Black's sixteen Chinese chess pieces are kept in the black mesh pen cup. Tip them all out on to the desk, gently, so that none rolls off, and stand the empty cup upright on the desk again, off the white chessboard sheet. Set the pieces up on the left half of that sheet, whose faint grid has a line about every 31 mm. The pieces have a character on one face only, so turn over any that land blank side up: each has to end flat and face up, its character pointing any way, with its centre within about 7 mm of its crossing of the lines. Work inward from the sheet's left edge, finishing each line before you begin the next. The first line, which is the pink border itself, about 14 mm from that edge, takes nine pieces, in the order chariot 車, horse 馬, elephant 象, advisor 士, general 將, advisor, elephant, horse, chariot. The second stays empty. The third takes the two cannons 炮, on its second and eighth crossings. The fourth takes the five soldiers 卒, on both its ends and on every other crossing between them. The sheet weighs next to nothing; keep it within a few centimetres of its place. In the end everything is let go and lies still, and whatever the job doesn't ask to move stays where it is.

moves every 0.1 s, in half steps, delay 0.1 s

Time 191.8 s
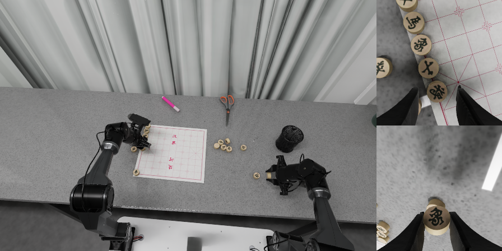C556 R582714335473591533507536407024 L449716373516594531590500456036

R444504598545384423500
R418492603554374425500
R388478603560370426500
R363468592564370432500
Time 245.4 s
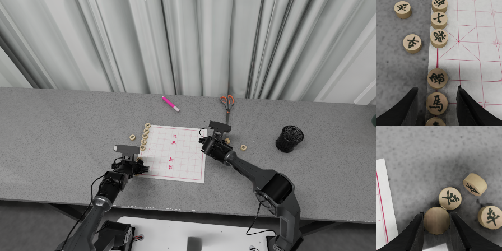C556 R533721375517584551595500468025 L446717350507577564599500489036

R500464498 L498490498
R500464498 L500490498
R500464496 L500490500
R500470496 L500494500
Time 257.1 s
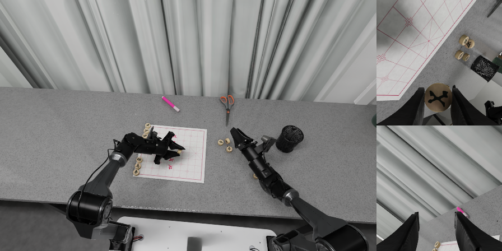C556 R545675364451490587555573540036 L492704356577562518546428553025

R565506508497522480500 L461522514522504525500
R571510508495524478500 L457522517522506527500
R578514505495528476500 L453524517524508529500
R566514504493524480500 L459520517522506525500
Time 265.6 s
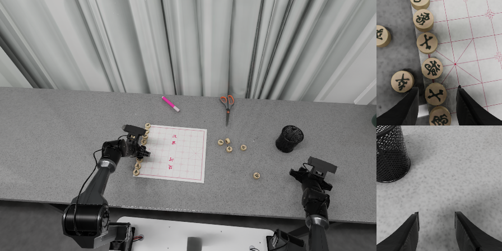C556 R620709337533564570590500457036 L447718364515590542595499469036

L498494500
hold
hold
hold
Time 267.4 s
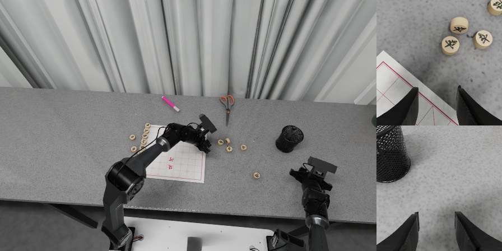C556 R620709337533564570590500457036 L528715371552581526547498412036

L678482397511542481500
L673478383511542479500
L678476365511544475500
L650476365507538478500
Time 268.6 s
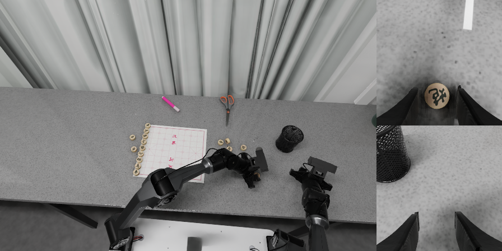C556 R620709337533564570590500457036 L575722337566575503506499400036

L506460500504500492500
L502474500502500494500
L502488498
hold
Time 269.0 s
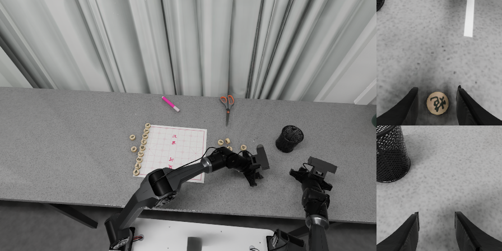C556 R620709337533564570590500457036 L576717338570571505506500400036

hold
L498504498
hold
hold
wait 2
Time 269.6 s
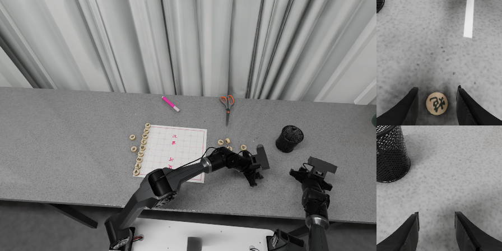C556 R620709337533564570590500457036 L576717338570571504506500400036

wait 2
L502516500
L502550502
L502564502
L502552502
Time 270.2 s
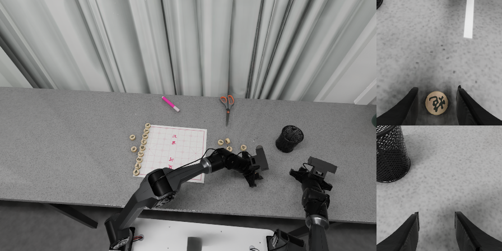C556 R620709337533564570590500457036 L576719338571571505506500400036

L500534502
L500520502
L500516502
L498516502
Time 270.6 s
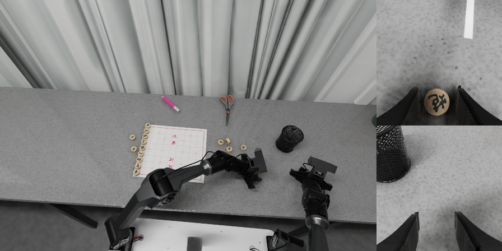C556 R620709337533564570590500457036 L576723338571570505506501400036

L498516502
L498514502
L498510502
L498506502
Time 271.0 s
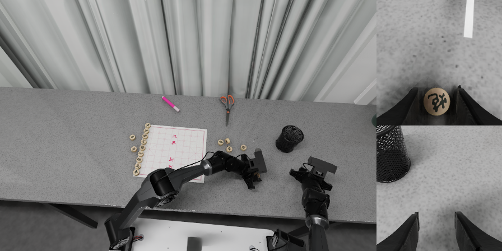C556 R620709337533564570590500457036 L576724338570571504506500400036

hold
hold
hold
L500500498500500502482
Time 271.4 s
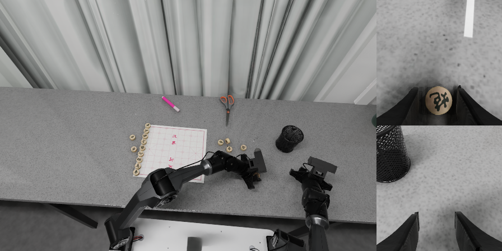C556 R620709337533564570590500457036 L576725338570571505506500400036

L500500498500500500482
L500500498500500500492
L500500498500500502495
L500500498500500500495
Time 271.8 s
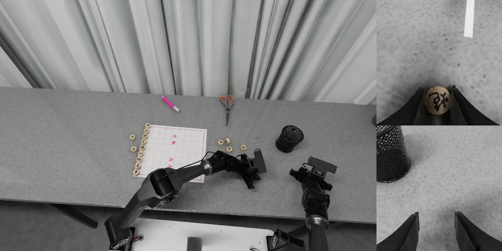C556 R620709337533564570590500457036 L576725338570571505506500400025

L500500498500500500494
L500466498500502500504
L498432496
L498438496
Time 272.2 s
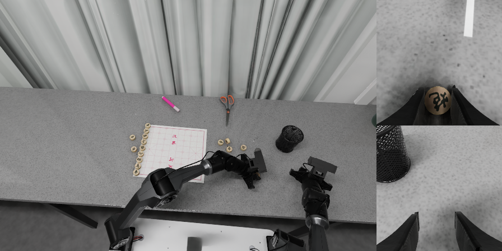C556 R620709337533564570590500457036 L576724338570572504506500400025

L498454498
L500472498
L500482498
L500482498
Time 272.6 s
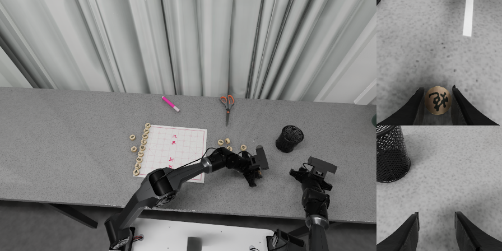C556 R620709337533564570590500457036 L575719338569572504506499400025

L502482500
L502484500
L502486500
L500492498
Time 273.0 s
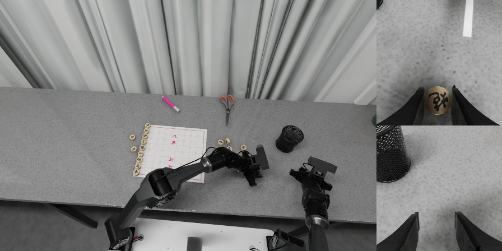C556 R620709337533564570590500457036 L575717338570572504506500400025

hold
hold
hold
hold
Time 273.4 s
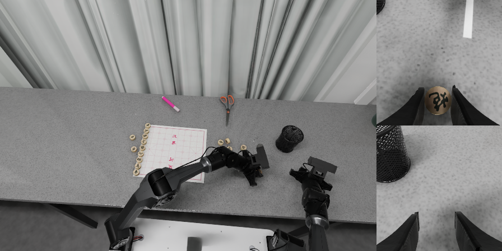C556 R620709337533564570590500457036 L575716338570571504506500400025

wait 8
L491500517500494502500
L460500561500480504500
L409500622498458506500
L349500684496436506500
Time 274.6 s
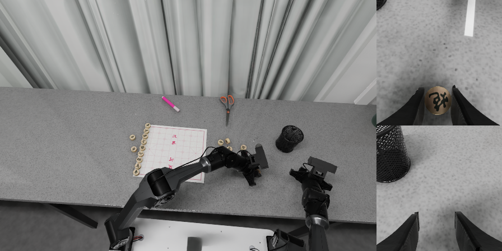C556 R620709337533564570590500457036 L572717340568573507510499401025

L291498723498416506500
L345496660500440502500
L317498649500434502500
L272502642500426504500
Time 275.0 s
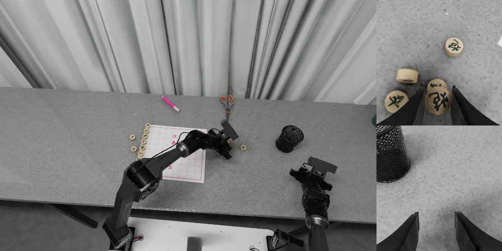C556 R620709337533564570590500457036 L544716370558576530548498412025

L320504605500440504500
L288504603502434502500
L265506582502428502500
L234510568502422502500
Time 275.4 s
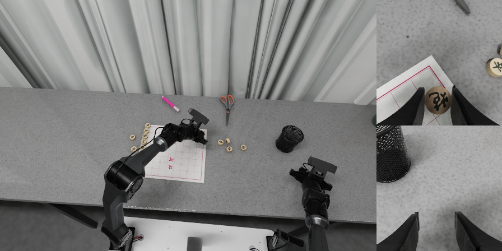C556 R620709337533564570590500457036 L510715387542577548576498436025

L247510549502426502500
L299512526504442502500
L370514512502462502500
L434514510502482504500
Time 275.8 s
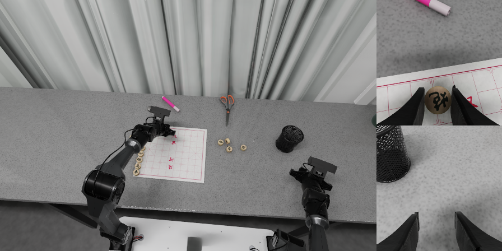C556 R620709337533564570590500457036 L471714393520577561596498471025

L473514512502494504500
L487516513
L489518513
L491518511
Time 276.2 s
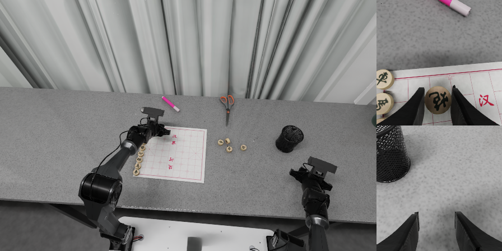C556 R620709337533564570590500457036 L467714393518576563597497476025

L491516511
L491516511
L492516508
L496514504
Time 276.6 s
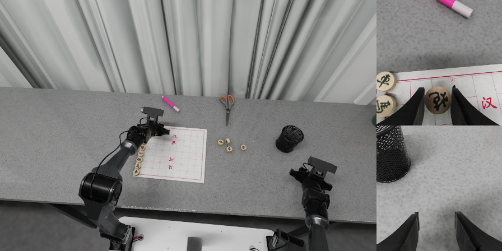C556 R620709337533564570590500457036 L466715394517575563597498476025

L498508502
hold
hold
hold
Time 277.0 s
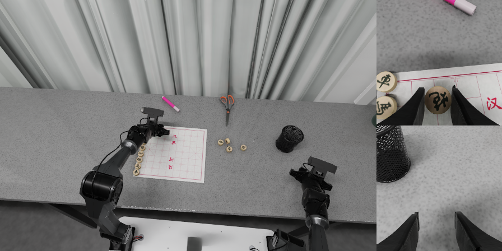C556 R620709337533564570590500457036 L466716394516576563597499476025

hold
L502518502
L500550502
L498564502
L498546500
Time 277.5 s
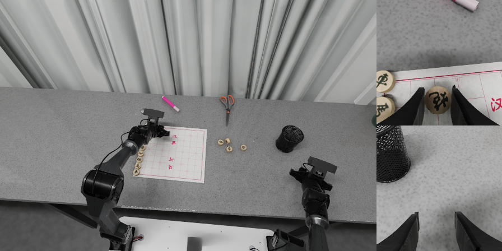C556 R620709337533564570590500457036 L466720394516576563597500475025

L500518500
hold
hold
hold
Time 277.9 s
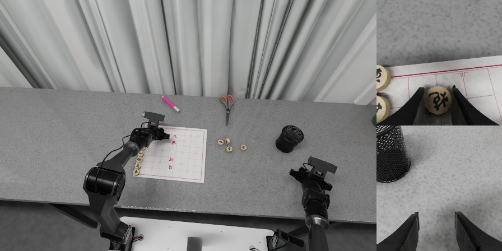C556 R620709337533564570590500457036 L466724395516576563597501475025

L502502498500498498514
L502502498500500498513
L502500500500500498507
hold
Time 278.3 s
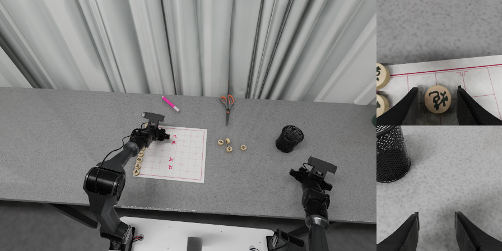C556 R620709337533564570590500457036 L466725394516576563597500475036

hold
hold
L500464500
L500430498
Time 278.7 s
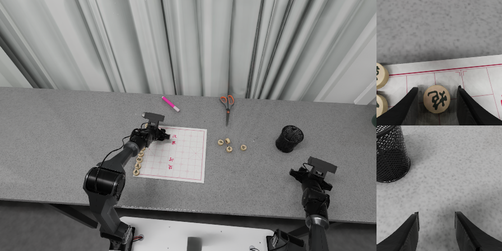C556 R620709337533564570590500457036 L466725394517576563597499475036

L500436498
L498456498
L496482496
L496490496
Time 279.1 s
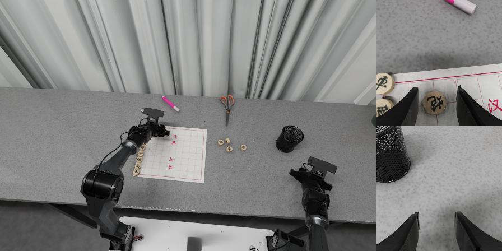C556 R620709337533564570590500457036 L466717395517576563597499475036

L498490496
L498490496
L498490498
L500492500
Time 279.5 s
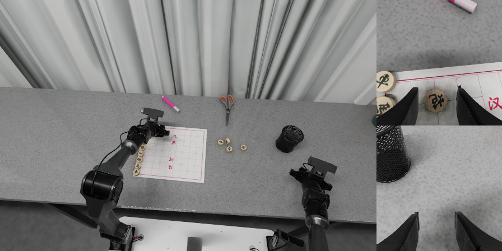C556 R620709337533564570590500457036 L466717394517576563597499475036

L500496500
hold
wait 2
L512498503500502500500
L549494513502510500500
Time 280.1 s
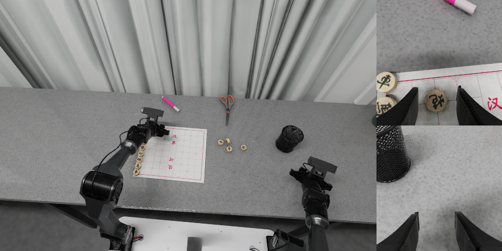C556 R620709337533564570590500457036 L466716394517576563597499475036

L600490522504522500500
L660492524504536500500
L709496513504546500500
L748496495506552498500
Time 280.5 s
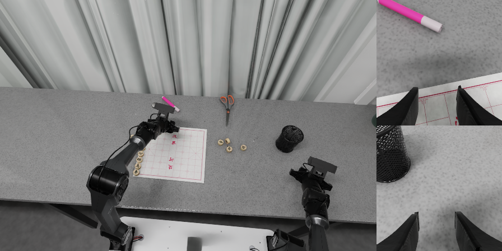C556 R620709337533564570590500457036 L483713399525573563593499464036

L773496467508556498500
L779498437508558496500
L771498409508558496500
L746496391510554495500
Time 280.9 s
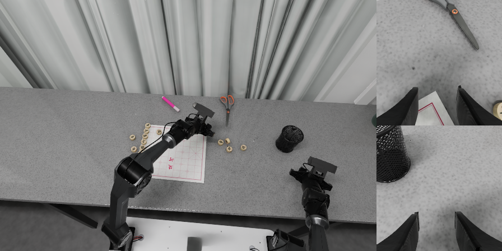C556 R620709337533564570590500457036 L528713393546570554577499436036

L709494385508546494500
L662490394506536494500
L604486426506524494500
L552482461504514496500
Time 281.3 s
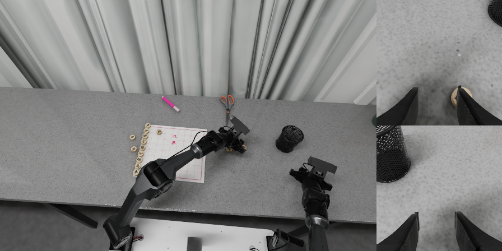C556 R620709337533564570590500457036 L561716376559568543559500419036

L519478485504506496500
L506476494504502496500
L504474496504502494500
L504476498504500494500
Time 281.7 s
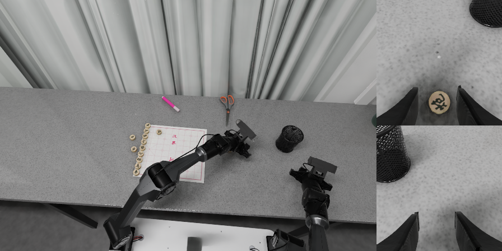C556 R620709337533564570590500457036 L565717373560568541556500417036

L504476498504500494500
L502476498504500494500
L502478498
L504482498
L504488498
L502496498
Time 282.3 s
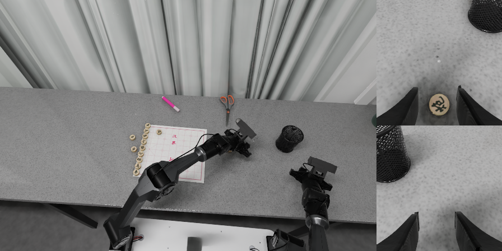C556 R620709337533564570590500457036 L565714373562567542556500417036

hold
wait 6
L504524502
L508566502
L508584500
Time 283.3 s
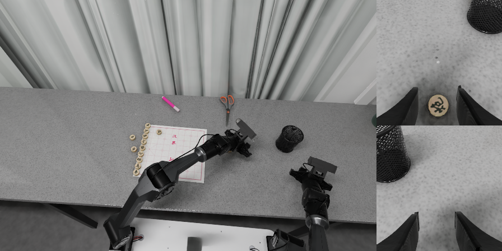C556 R620709337533564570590500457036 L566715373562566542556501417036

L506572500
L504546500
L502520500
L502512500
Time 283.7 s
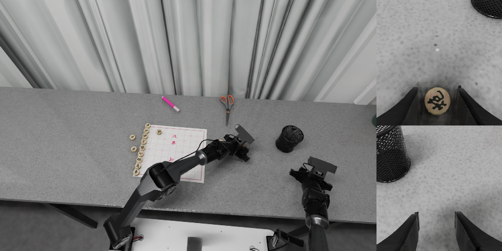C556 R620709337533564570590500457036 L566723373562566542556501417036

L502512500
L500512500
L500512500
L500510500
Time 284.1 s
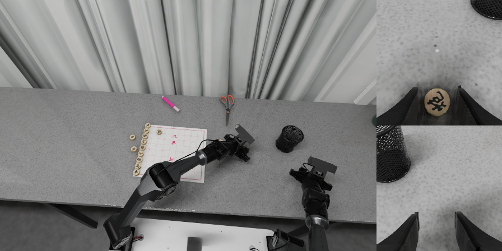C556 R620709337533564570590500457036 L566723373563566542556501417036

L500508500
L500504500
hold
L500500500500500500482
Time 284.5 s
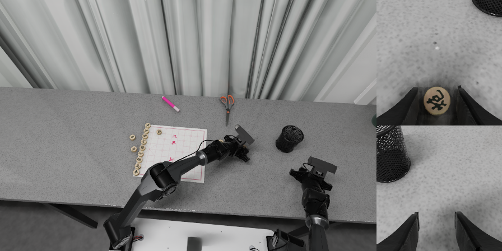C556 R620709337533564570590500457036 L566725372562566542556500417036

L500500500500500500482
L500500500500500500491
L500500500500500500495
L500500500500500500495
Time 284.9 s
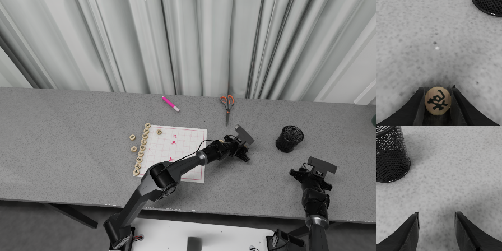C556 R620709337533564570590500457036 L566725372562566542556500417025

L500500500500500500495
L498476500500500500505
L498454500
L498434500
L496418500
L494434498
L494456498
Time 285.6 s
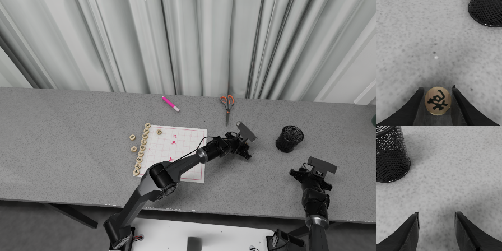C556 R620709337533564570590500457036 L567718373562566542555500417025

L494476498
L494484500
L496482500
L496482500
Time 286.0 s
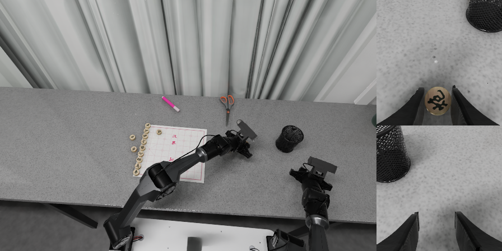C556 R620709337533564570590500457036 L567716373562566541555500417025

L496484500
L498486502
L498492502
hold
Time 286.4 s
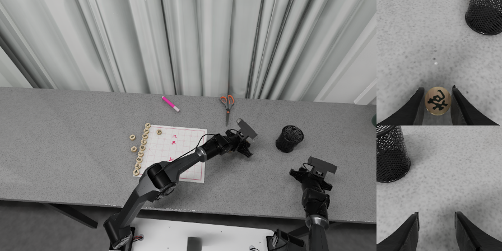C556 R620709337533564570590500457036 L566714372562566542556500417025

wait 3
L494500502
L478494507498496502500
L455488517498492502500
L427484524498488504500
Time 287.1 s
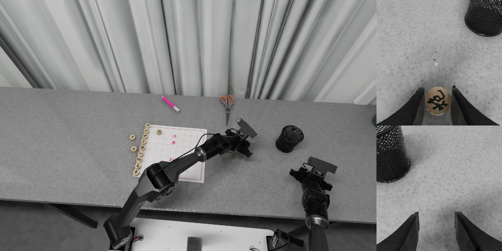C556 R620709337533564570590500457036 L565712372562566542556500417025

L400482532496484504500
L376478534496482504500
L357478529496480504500
L345482519496478502500
